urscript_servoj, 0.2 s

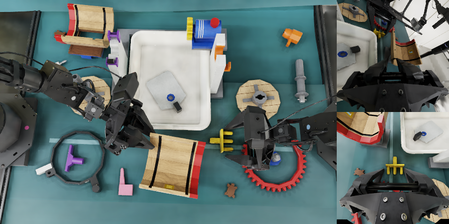R joints 5 5 67 6 -28 -3, -13 -148 16, 0 70 -71, 100 0 0, 68. L joints 12 10 52 53 -44 -59, -26 53 78, -39 -82 -43, -85 13 51, 27. Camera -176 0 785, 30 2 -95, 3 -100 -1
servoj([0.0854, 0.0811, 1.1764, 0.1118, -0.4856, -0.0550]) # right
rq_move(4) # right
servoj([0.2147, 0.1815, 0.9031, 0.9234, -0.7632, -1.0326]) # left
rq_move(155) # left

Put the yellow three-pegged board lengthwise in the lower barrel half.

servoj([0.0906, 0.0769, 1.1744, 0.1333, -0.4847, -0.0723]) # right
rq_move(107) # right
servoj([0.2146, 0.1823, 0.9031, 0.9234, -0.7627, -1.0316]) # left
rq_move(255) # left
